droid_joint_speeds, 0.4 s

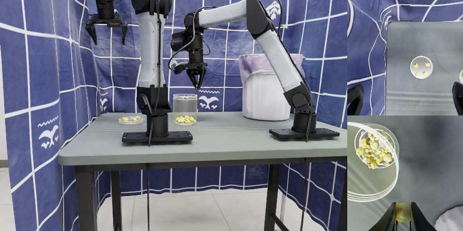R joints 48 121 116 -88 3 -12, 268 55 149, 0 -8 -100, 87 -49 4, 17. L joints 40 90 110 -88 18 36, 274 394 315, 48 -1 -88, 2 -100 2, 98. Camera -663 261 204, 98 -11 -19, -12 -99 1

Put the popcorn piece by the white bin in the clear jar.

[0.12, 0.11, 0.22, -0.03, -0.03, 0.20, 0.98, 0.00, 0.00, 0.00, 0.00, 0.00, 0.00, 0.00]
